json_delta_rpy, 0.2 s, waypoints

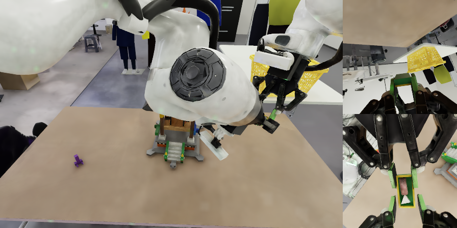R 342 -238 277, -25 28 -93, 75 66 0, 42. L 312 -206 286, 57 -58 -59, 76 64 11, 30. Camera -101 18 577, 82 1 -57, 3 -100 2

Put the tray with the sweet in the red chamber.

{"right": {"position": {"x": 1.1, "y": -0.8, "z": 3.3}, "rotation": {"roll": 0.0, "pitch": 0.1, "yaw": 0.1}}, "left": {"position": {"x": 0.1, "y": 0.0, "z": 0.1}, "rotation": {"roll": 0.0, "pitch": 0.0, "yaw": -0.1}, "grip": 0.00}}
